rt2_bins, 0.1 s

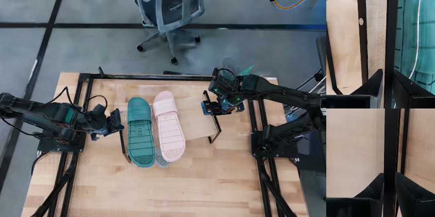R 79 -191 188, -1 30 -95, 24 -92 -30, 11. L 3 198 188, 18 -68 -71, 19 -69 70, 9. Camera -298 13 1031, 42 1 -91, 3 -100 0

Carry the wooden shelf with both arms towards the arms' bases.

0 128 128 126 128 128 128 255 128 128 127 128 128 128 255
